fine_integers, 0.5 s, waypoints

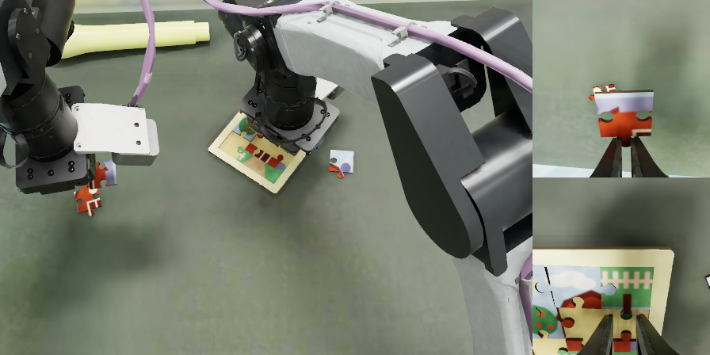R 338 -10 20, 1 2 -100, -57 -82 -2, 14. L 246 214 125, -2 1 -100, -98 -19 1, 5. Camera -18 -13 718, 40 4 -92, 2 -100 -3
33782,-1017,1990,-29768,9367,-138,1438,24646,21421,12532,24228,-19927,-253,537

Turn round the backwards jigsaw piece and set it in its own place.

33634,-1111,1598,-29837,9389,-45,820,24644,21421,12505,24236,-19912,-260,92
